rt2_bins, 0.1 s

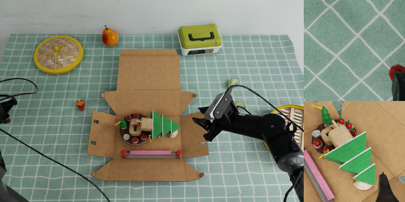R 301 -154 196, 46 64 -62, 81 -59 -1, 35. L 351 537 57, 15 14 -98, 70 -71 1, 3. Camera 0 -3 851, 47 0 -88, 0 -100 0

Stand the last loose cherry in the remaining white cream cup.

0 128 128 128 128 128 128 165 128 128 129 128 128 128 255
